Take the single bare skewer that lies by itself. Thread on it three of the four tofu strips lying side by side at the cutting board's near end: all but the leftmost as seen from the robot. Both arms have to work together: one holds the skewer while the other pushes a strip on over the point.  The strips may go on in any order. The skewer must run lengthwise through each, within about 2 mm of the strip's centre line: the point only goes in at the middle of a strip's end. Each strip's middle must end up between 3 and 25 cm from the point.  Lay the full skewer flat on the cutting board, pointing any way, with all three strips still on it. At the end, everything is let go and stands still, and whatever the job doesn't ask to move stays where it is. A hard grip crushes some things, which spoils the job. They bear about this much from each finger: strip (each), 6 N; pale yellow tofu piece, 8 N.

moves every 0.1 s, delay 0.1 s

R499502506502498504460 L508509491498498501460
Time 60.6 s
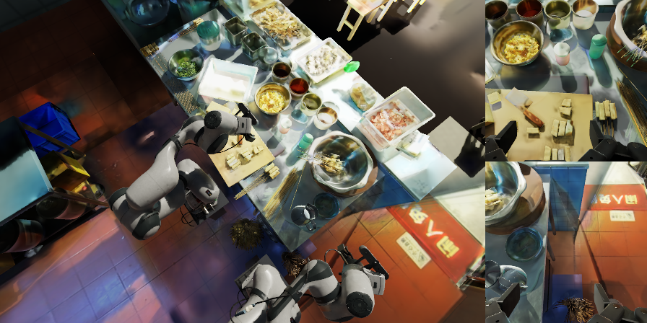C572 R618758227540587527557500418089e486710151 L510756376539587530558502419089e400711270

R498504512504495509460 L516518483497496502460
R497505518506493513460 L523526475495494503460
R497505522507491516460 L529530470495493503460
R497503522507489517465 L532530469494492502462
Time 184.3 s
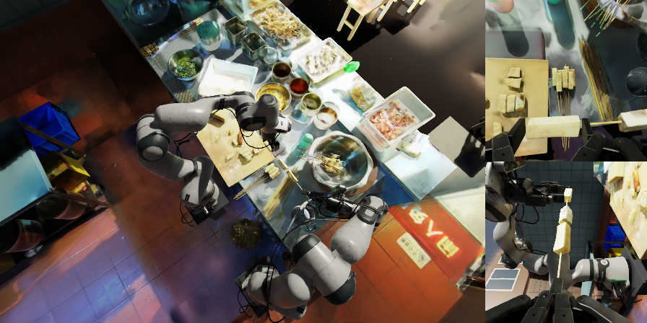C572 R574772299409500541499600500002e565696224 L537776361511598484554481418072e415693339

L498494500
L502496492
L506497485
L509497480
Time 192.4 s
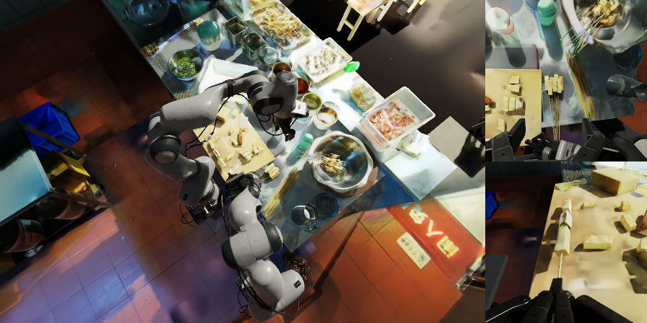C572 R479845342456557569585502553002e508707241 L549745362511598484554480418072e428688336

R503518501
R504518501
R505516501e478514499
R505514501e479512498
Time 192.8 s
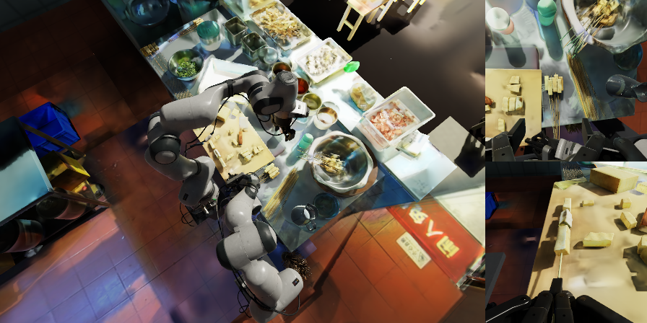C572 R479847342456557570585502553002e503709240 L549745362511598484554480418072e428688336

R505511500
R504510500
R506508501
R506508501
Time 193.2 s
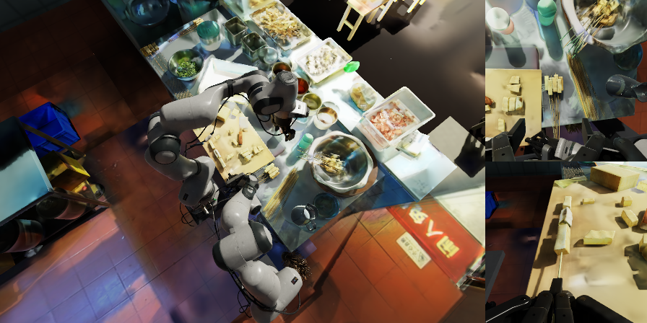C572 R479848342456557569585502553002e500711239 L549745362511598484554480418072e428688336

R505508501
R504507500
R503504500
R503502500
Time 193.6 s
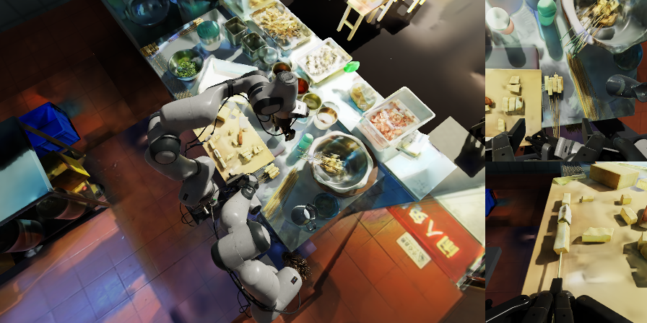C572 R480850342457557570585500553002e499712240 L550745362511598484554480418072e428688336

hold
hold
hold
hold
